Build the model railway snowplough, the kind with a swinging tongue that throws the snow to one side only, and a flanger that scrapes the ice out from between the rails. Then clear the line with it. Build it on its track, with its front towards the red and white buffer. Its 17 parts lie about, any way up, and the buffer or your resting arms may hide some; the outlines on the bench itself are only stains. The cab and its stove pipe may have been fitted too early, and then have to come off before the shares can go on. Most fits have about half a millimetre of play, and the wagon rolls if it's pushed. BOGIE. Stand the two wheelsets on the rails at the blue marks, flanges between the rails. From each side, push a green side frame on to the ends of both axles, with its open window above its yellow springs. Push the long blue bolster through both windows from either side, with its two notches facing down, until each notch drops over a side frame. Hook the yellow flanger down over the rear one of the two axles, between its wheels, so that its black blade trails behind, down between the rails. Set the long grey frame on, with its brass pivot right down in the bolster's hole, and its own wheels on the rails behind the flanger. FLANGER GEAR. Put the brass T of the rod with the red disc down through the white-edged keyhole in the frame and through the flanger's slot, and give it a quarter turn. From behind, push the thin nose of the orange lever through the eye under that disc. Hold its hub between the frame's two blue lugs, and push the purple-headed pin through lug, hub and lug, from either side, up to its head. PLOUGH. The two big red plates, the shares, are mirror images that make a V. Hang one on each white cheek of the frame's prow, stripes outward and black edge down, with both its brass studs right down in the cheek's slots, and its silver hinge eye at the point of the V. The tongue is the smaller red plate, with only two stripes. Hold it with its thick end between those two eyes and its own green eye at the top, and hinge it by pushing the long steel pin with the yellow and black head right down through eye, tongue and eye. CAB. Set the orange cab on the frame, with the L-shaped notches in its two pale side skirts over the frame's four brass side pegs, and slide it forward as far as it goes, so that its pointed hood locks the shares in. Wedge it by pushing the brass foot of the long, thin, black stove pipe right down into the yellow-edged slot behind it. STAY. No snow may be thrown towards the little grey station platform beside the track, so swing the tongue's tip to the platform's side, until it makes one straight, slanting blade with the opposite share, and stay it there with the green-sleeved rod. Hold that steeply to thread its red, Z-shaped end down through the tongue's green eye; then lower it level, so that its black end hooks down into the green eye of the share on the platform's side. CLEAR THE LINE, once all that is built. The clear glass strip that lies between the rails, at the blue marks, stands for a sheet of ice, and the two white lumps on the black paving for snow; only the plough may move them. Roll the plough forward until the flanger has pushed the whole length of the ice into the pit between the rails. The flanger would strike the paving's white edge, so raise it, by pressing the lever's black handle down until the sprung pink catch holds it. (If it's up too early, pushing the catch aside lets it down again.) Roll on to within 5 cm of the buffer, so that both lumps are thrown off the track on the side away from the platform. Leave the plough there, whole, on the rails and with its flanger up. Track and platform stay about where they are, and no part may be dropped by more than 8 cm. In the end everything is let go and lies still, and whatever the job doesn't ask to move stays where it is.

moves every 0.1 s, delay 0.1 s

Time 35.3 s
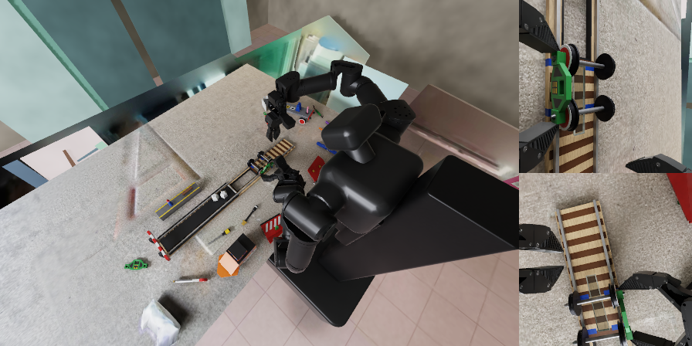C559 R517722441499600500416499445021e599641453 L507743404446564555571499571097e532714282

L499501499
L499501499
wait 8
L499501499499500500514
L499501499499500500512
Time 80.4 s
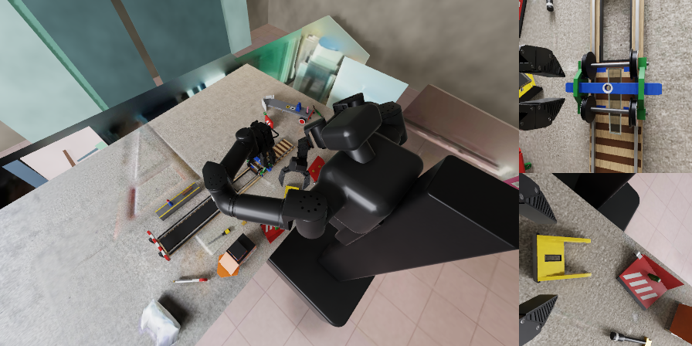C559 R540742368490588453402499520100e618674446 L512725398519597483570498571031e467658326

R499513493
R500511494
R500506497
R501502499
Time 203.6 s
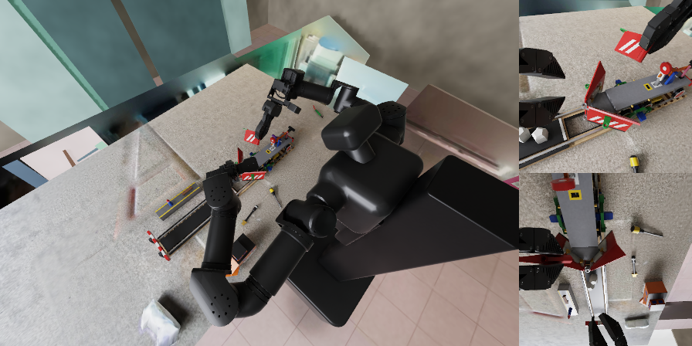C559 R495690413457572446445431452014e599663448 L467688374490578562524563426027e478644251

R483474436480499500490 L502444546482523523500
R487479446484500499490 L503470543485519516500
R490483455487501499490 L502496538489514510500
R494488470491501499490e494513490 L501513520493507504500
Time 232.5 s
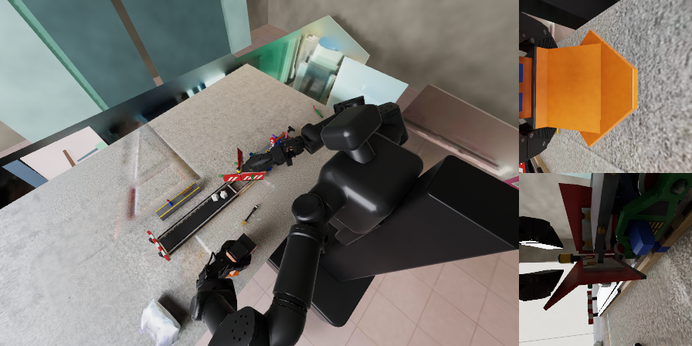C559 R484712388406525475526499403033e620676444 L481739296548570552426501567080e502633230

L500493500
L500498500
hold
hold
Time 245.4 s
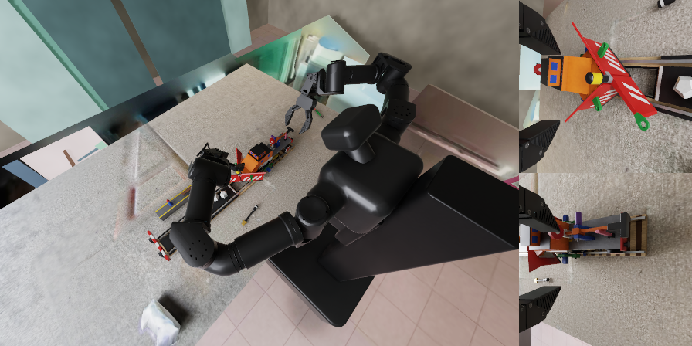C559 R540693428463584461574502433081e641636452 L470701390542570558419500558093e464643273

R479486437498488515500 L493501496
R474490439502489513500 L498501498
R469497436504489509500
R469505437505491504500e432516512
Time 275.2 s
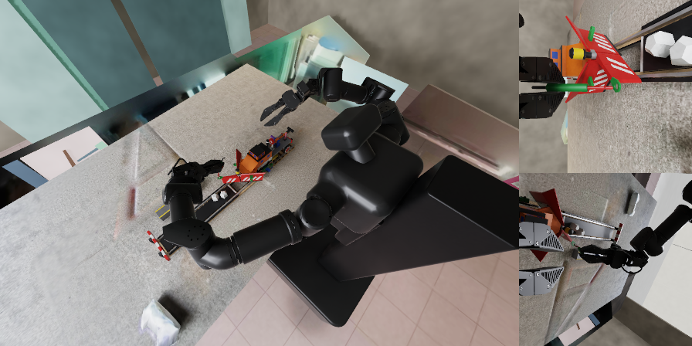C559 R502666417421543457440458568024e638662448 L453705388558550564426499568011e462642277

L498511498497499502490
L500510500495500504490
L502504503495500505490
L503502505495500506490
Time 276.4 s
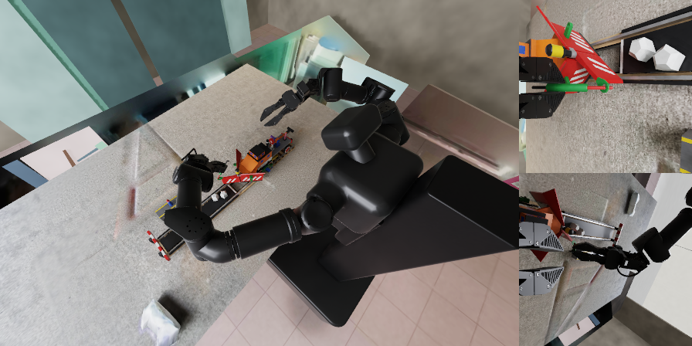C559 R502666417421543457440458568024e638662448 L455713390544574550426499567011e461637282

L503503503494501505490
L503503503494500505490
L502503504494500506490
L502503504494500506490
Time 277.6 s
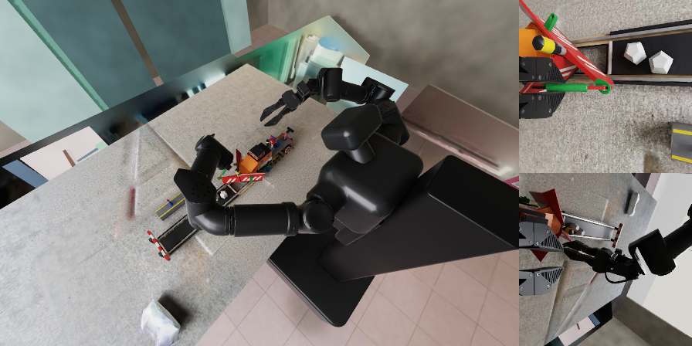C559 R502666417421543457440458568024e638662448 L458720393524593526426500568011e461627301

L500504502494500506490
L500504502494500506490
L500503502495500505490
L500503501495500505490
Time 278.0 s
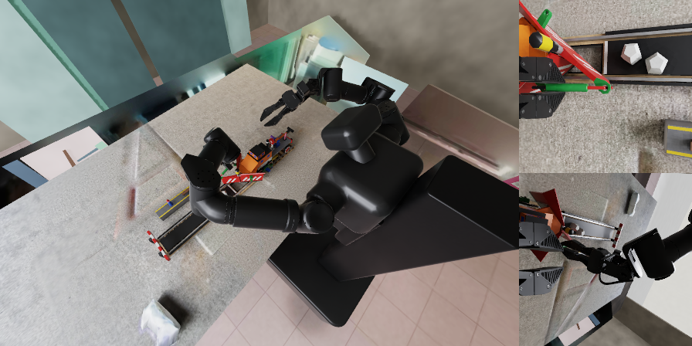C559 R502666417421543457440458568024e638662448 L459722393516597518427499568011e462625308

L499502500497500503490
hold
L498499500
hold
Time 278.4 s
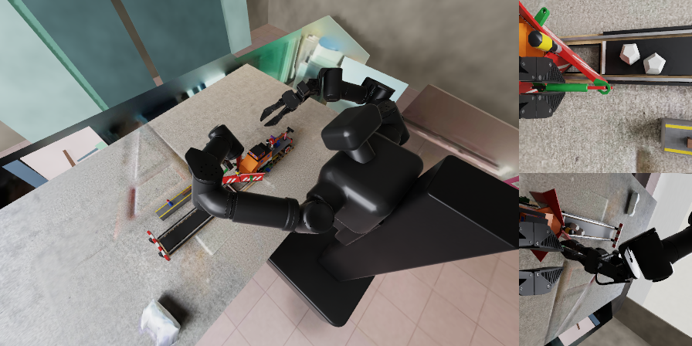C559 R502666417421543457440458568024e638662448 L459723393513598514427499568011e463624312

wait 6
L501501500
L501502501498500501490
L502502501497500502490
L502503501497500502490
L501504501498500502490
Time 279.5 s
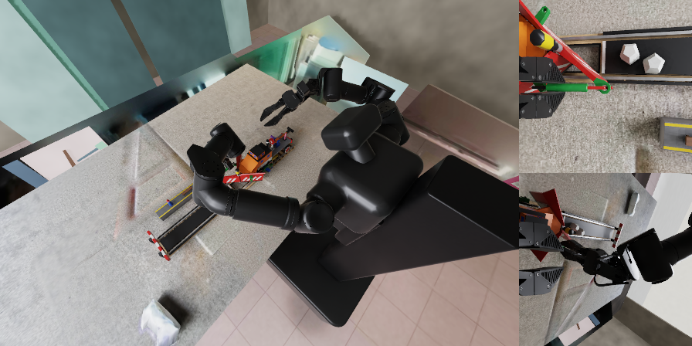C559 R502666417421543457440458568024e638662448 L459723394511599512427500568011e463623315

L501504500498500502490
L501504499497500502490
L501504500497500502490
L501504500497500502490
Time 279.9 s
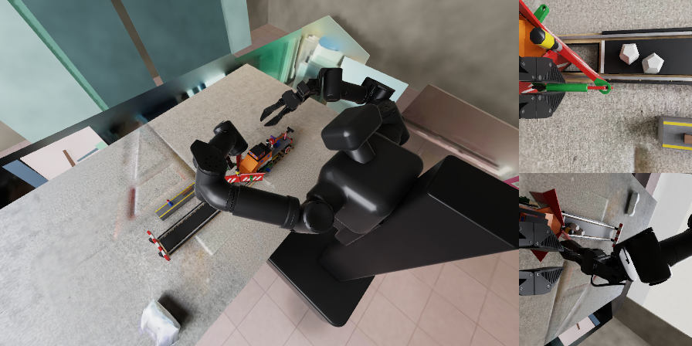C559 R502666417421543457440458568024e638662448 L459724394507599509427499568011e464623318

L501504499497500502490
L501504499497500502490
L501504499498500502490
L501504499498500502490
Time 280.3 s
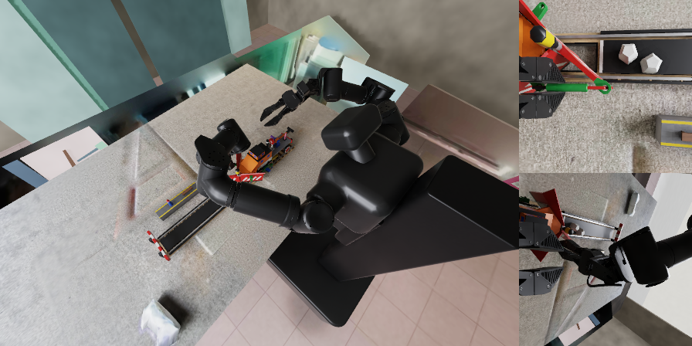C559 R502666417421543457440458568024e638662448 L459724394504600505427499568011e466622322

L501504499497500502490
L500504499497500502490
L500504499498499502490
L500503499
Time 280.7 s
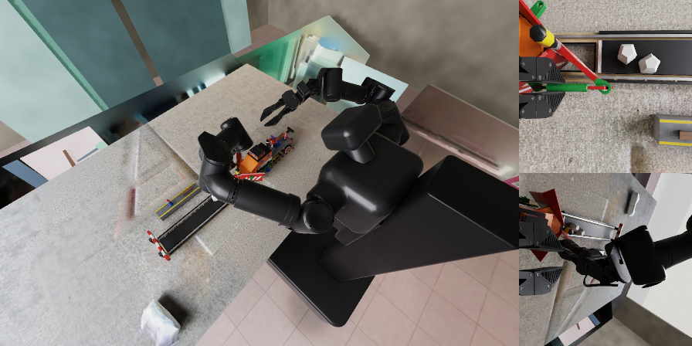C559 R502666417421543457440458568024e638662448 L459725394501600502427499568011e467622325

L501502500
hold
hold
L501501500500500500516
L501500500500500500516
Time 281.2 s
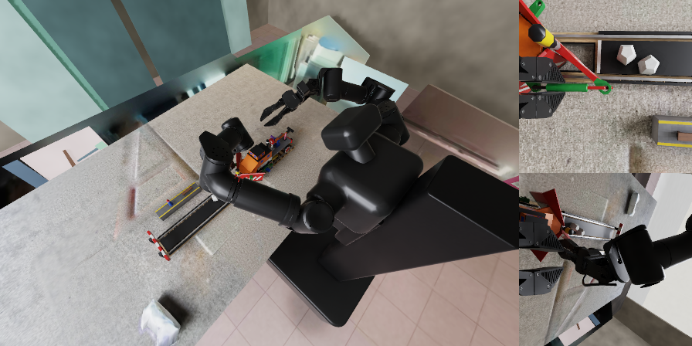C559 R502666417421543457440458568024e638662448 L459726394500600502427499568012e467623325

L500495500500500500513
L500489500500501500505
L500477500
L499469500
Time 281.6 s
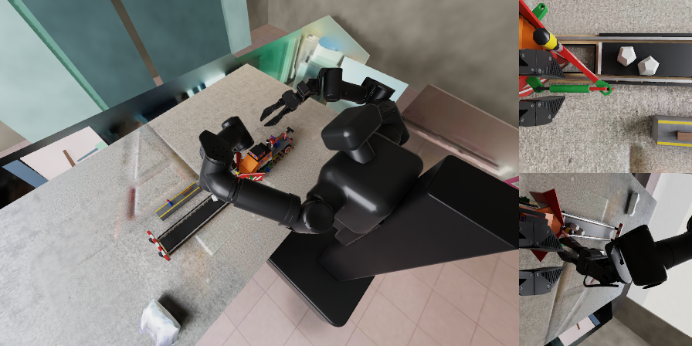C559 R502666417421543457440458568024e638662448 L460723394501600501427500568025e467621325

L498473500
L498480500
L499490499
L499496500
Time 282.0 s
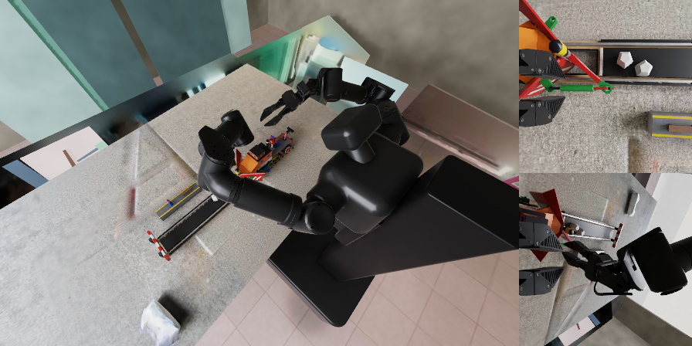C559 R502666417421543457440458568024e638662448 L459714394501600502427499569025e468616323

hold
hold
R503502504501500499475 L501494500501499499540
R506504509502499497475 L503489500503499498540
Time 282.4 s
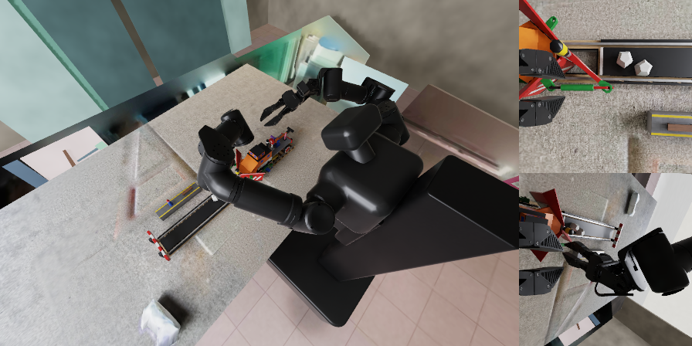C559 R502666417421543456440458568020e638662448 L459714394501600502427499568030e467616321

R512512520504498494485 L510482504512498494534
R517518528506497492500 L517477508520496490517
R526529537508497487500 L525474510527488486507
R532536541509497484500 L532474513531481483500
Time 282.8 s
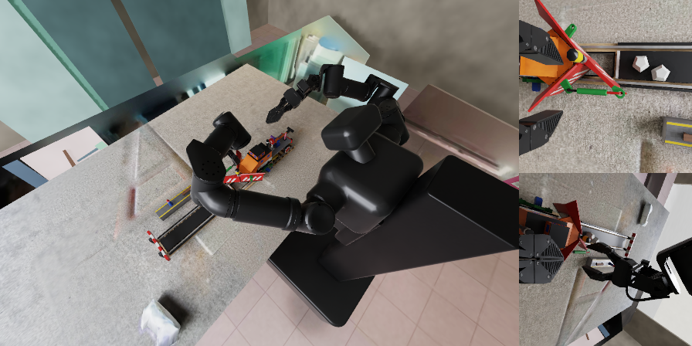C559 R509673425429554456432461562000e640659449 L465706396511597523422494562068e464618309

R537539542509498483500 L531480510526473484500
R541541540508498482500e510496498 L530483510521467485500
R543540537507498483500e509498497 L527487510513467488500
R524522520503499491500 L516493504505477492500
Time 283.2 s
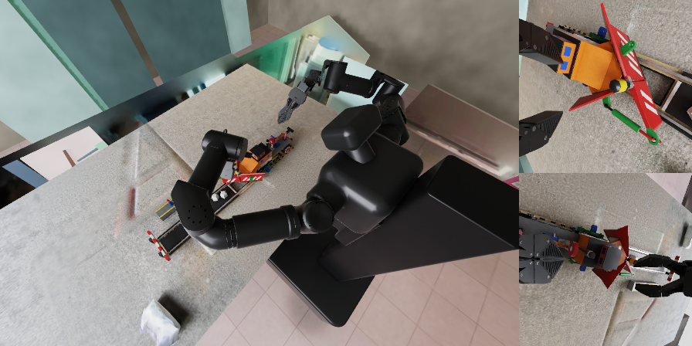C559 R525690441448576461421473555000e644655448 L477698401512579560403497523069e461628290

R526523519503499490500 L517494504502475491500e500498502
R530530519503499489500 L522493507495464489500e499491521
R527531519502500490500 L526495507487460489500
R517524510501500493500 L524497509480464491500
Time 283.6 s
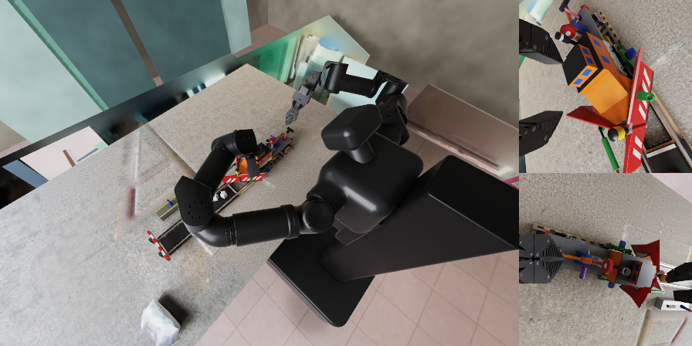C559 R536701449460584464416483552000e647654448 L486695403495581559404512475069e461628295

R508517505501500497500 L522501508474469491500
R503508502 L515503510476477494500
R502503501 L510506509479483495500
L503509506487489497500
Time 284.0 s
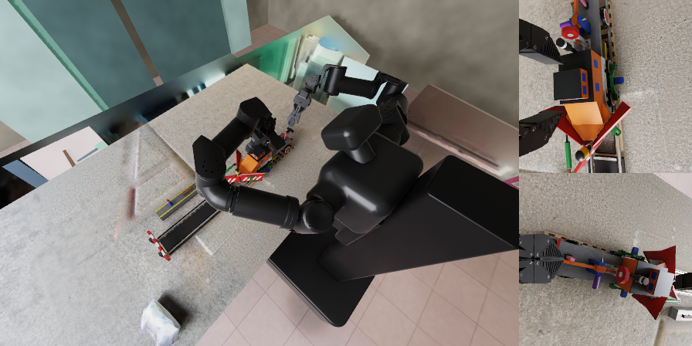C559 R540707451464586464416487552000e647654447 L495696405488597523424506435070e465622320

L499512505494495499500
L499508500497498499500
L500504499
hold
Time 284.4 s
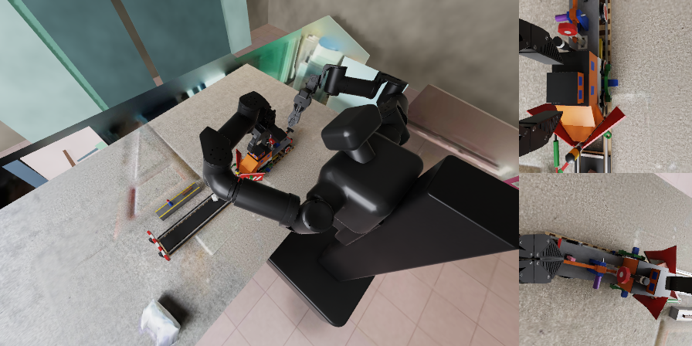C559 R540707451464586464416487552000e648654447 L496699407489599513429501430070e468623328

hold
L499505500
L498508501
L498513502
L499516502
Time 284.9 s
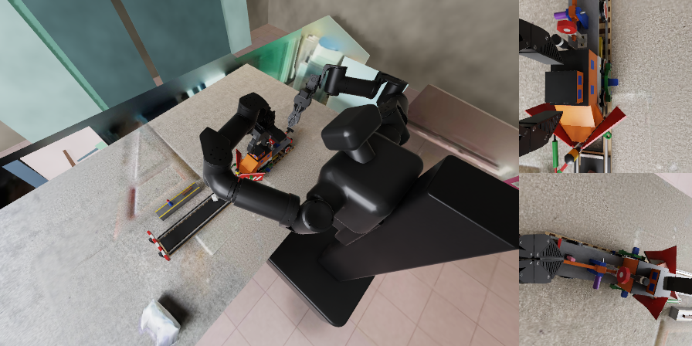C559 R540707451464586464416487552000e648654447 L495701407489599513429501430070e468624328

L499517501
L498516502
L498514502
L499512501
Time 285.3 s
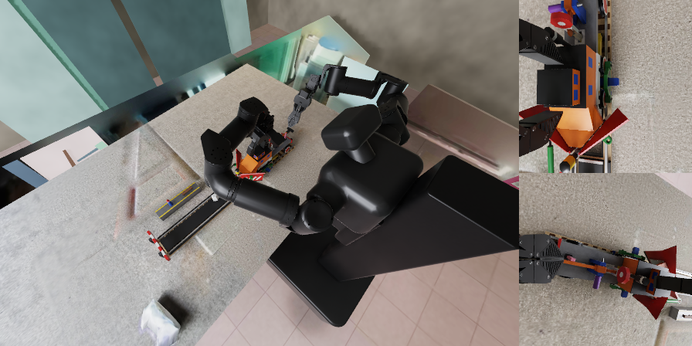C559 R540707451464586464416487552000e648654447 L495707408489599513429501430070e468626329

L500506500
L500502500
hold
hold
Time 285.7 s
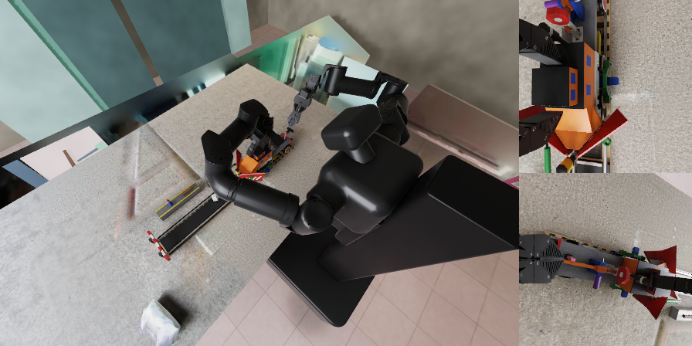C559 R540707451464586464416487552000e648654447 L494709408489599513429501430070e468627329

R495500496 L496501496500499501489
R491500492 L492501492500499501489
R485500485 L486500487500500500492
R483500482 L481499483
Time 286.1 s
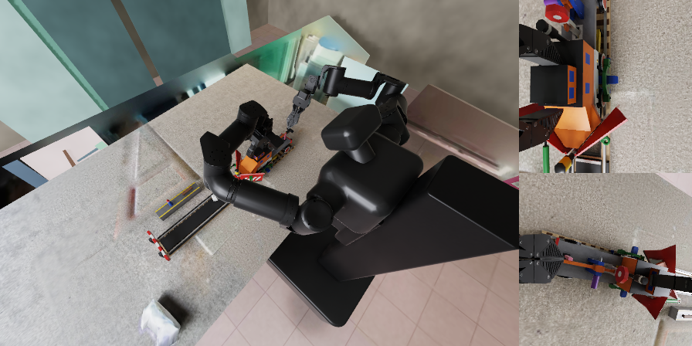C559 R538707449464587465416487552000e646655448 L493710406489599513429501429061e467627327

R481499480 L480500481
R481499481 L482500482
R481499481 L482500482
R481499481 L482499482
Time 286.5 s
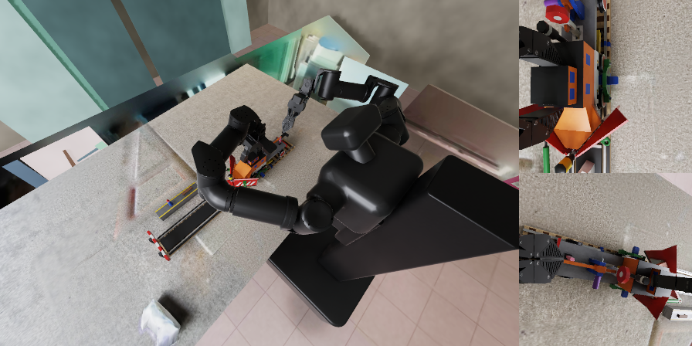C559 R531707442464587465416487552000e640659448 L485710399489599513429501429060e464627319

R481498481 L481500482
R481498481e479515500 L482500482
R481499481e478515499 L482500482
R482499479 L482499482
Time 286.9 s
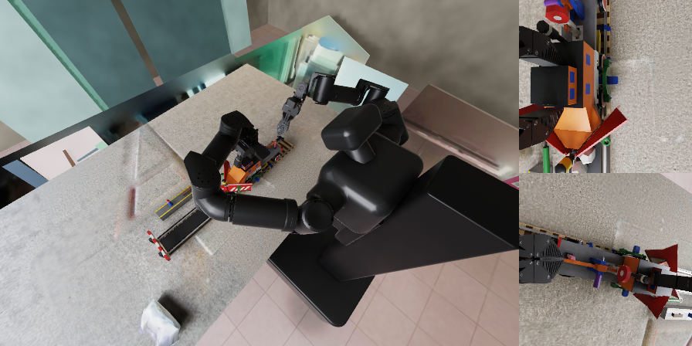C559 R523707435464587465416486552000e632664449 L478710391489599513429501430060e462628311

R483500480 L482499482
R482499480 L482500482
R481499480 L482500482
R481498481 L481500482
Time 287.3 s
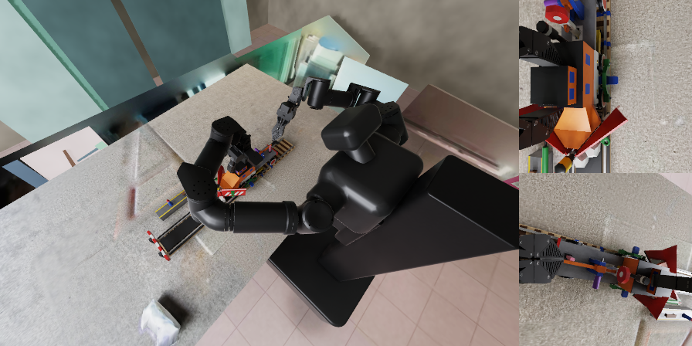C559 R516707427464587465416487552000e624667449 L471710384489599513429501430060e461628303

R481498481 L481499482
R481499481 L481499482
R482499481 L481499482
R482499481 L481500482
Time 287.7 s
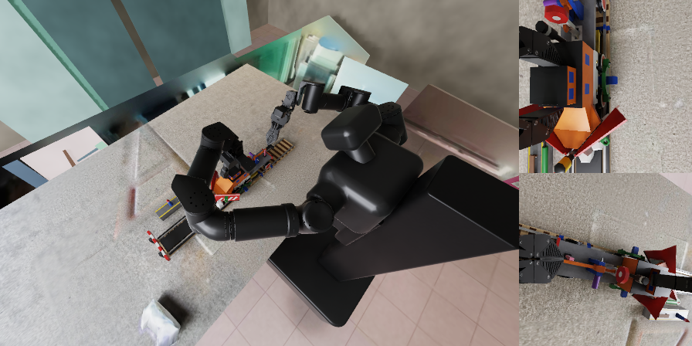C559 R509707420464586465416487552000e615669448 L464709377489599513429501430060e460629296

R481499481e475507493 L481500482
R482499481e475507493 L481500482
R486500483 L484499486
R488500487 L487499488
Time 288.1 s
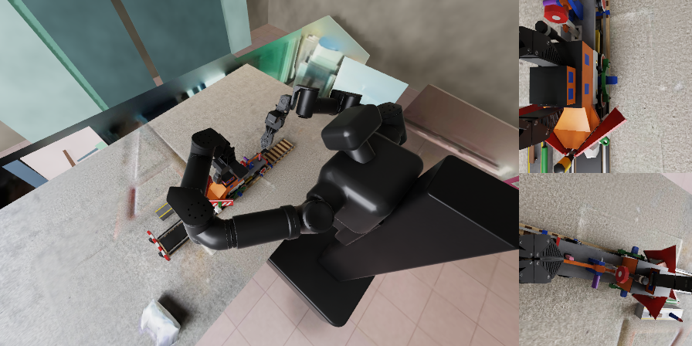C559 R502707413464586465416486552000e607672446 L457710370489599512429501430060e460630290

R493500494 L493499494
R497499498 L496499498
hold
hold
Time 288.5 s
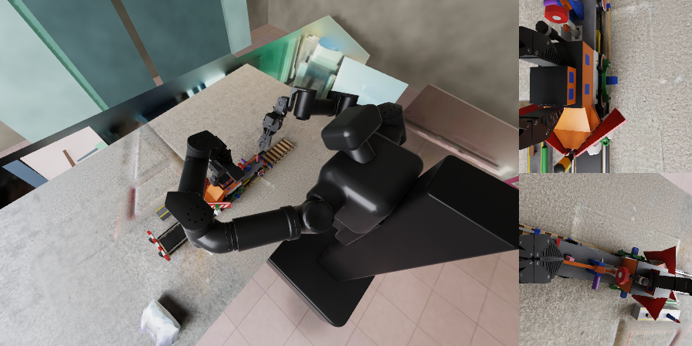C559 R500707411464586464416486552000e603672445 L455710367489599512429501429060e461630288

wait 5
R500506501
R501512502
R502516501
R502516502
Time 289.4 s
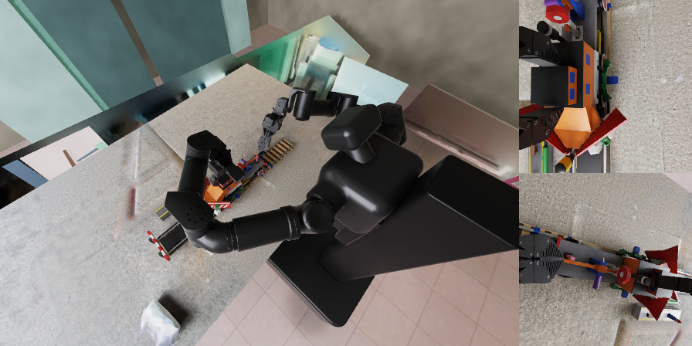C559 R499709411464586465416486552000e604673445 L454709367488599513429501429060e461630287

R502515501
R502515501
R502515500
R502515500
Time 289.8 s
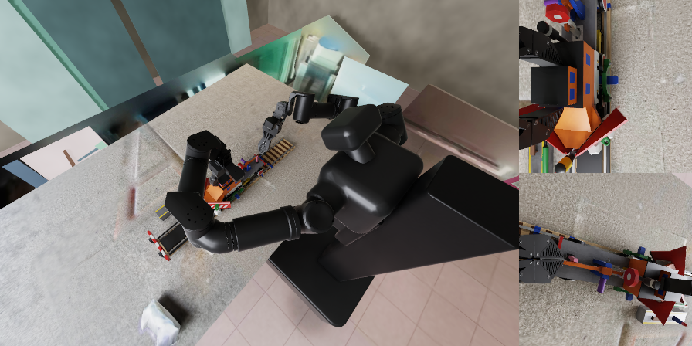C559 R499714411464586465416486552000e605675444 L454709367488599513429501429060e461630287

R503516500
R503516500
R503515500
R502514500
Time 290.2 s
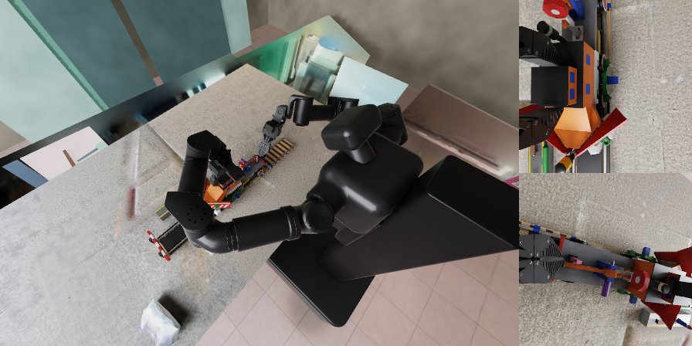C559 R500720411464586465416486552000e607677443 L454709367488599513429501429060e461630287

R502508500
R502504500
hold
hold
